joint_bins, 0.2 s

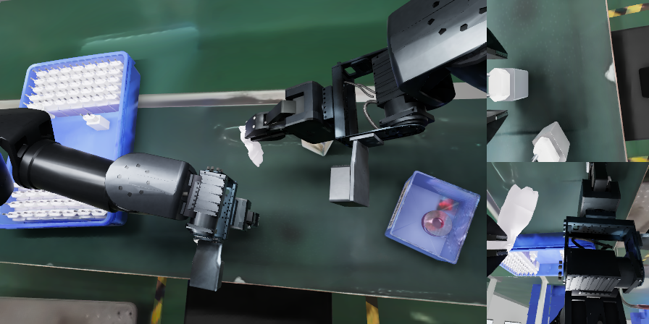R joints 59 -120 -31 -113 28 -36 -16, 341 -119 273, 0 87 -50, 1 50 87, 9. L joints -60 18 -106 -110 -38 3 -80, 226 -52 66, 0 0 -100, 13 99 0, 54. Camera 160 -194 715, 28 20 -94, 5 -98 -19

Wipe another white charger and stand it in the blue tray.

128 128 128 128 128 128 128 0 129 127 127 132 127 127 131 125
